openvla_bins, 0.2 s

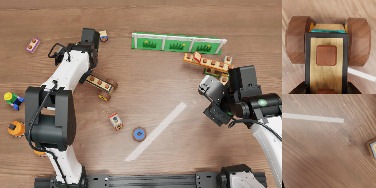R 241 27 770, -11 -1 99, 63 -77 6, 78. L -240 -83 917, -40 11 91, 47 -83 31, 31. Camera 903, 0 -33 -94

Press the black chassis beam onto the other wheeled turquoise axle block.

128 128 128 128 128 128 212 128 128 128 129 128 127 0
